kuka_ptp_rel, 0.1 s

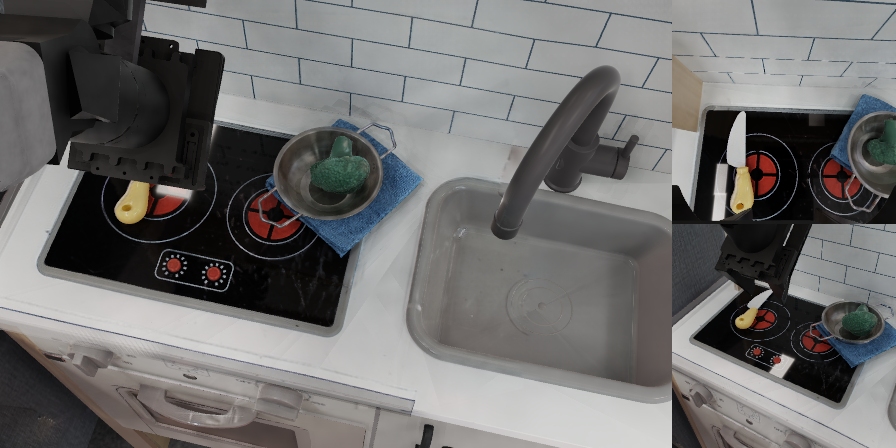R joints 7 98 67 -27 4 5, 390 40 89, 53 0 -85, 2 -100 1, 53. Camera 103 -165 597, 47 10 -88, 21 -98 0

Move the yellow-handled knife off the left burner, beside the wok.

PTP_REL {A1 1.34, A2 1.14, A3 1.03, A4 -0.93, A5 -0.26, A6 0.37}
GRIP(45.1)
